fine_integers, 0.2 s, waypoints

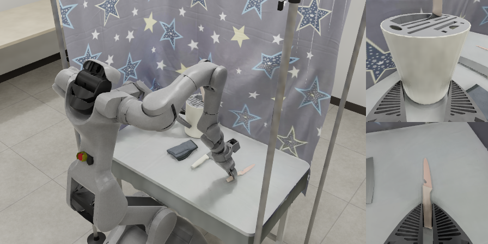R 526 -237 22, 43 -9 -90, -21 -98 0, 20. L 691 176 80, 56 -56 -62, -71 -70 0, 112. Camera -765 -996 1345, 63 53 -56, 64 -77 0
52556,-23749,2174,29963,-3226,6923,2035,69095,17605,7994,23593,-9880,11528,11207

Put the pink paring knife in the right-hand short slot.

52556,-23688,4040,29966,-3290,6898,1548,69124,17619,8011,23588,-9882,11550,11121
